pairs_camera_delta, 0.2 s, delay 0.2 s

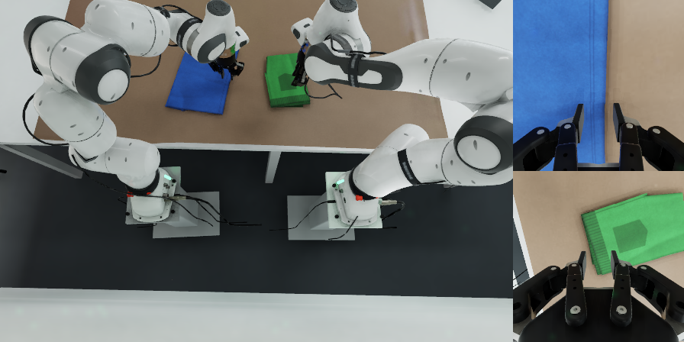R 138 -326 1018, -22 23 95, 14 -95 27, 36. L -116 -382 1160, -2 26 97, 98 20 -3, 36. Camera 1055, 1 -27 -96

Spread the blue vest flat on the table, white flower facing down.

R: position x=+0 y=+0 z=+0 grip=+1 | L: position x=+1 y=+1 z=+11 rotation rx=-0.3 ry=+0.4 rz=-0.3 grip=+1
